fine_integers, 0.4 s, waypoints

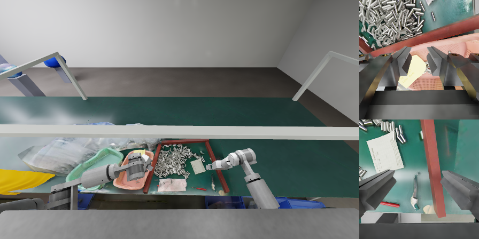R 483 -250 104, 30 0 -96, 1 -100 0, 74. L 480 224 130, 28 6 -96, -86 46 -23, 28. Base. Camera 103 0 966, 72 0 -70, 0 -100 -1
48291,-25011,10366,-31050,-80,-4693,7420,48020,22415,13032,-14984,24380,-1448,2796,0,0,0

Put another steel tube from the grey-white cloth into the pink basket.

48212,-24977,10459,-31031,-83,-4679,7420,48017,21615,13232,-14523,24637,-1391,3050,0,-5,-24
